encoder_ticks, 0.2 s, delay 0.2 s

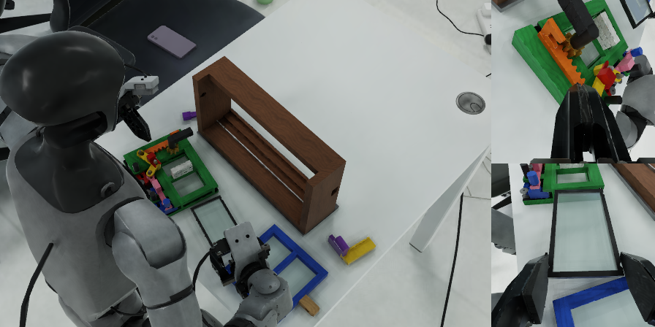R joints 14 -47 11 -9 18 -8 52, 162 -120 43, 28 82 -50, 95 -33 -1, 63. L joints -47 83 -70 7 -70 18 -55, 213 166 55, 1 -78 -63, -70 -45 55, 0. Camera -168 -475 1054, 40 38 -84, 69 -72 0
2203,1512,2178,1945,2249,1952,2636,63,1519,2990,1253,2128,1256,2257,1419,0

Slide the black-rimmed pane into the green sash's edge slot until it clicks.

2143,1551,2222,2011,2207,1922,2649,23,1519,2990,1253,2128,1256,2257,1419,0
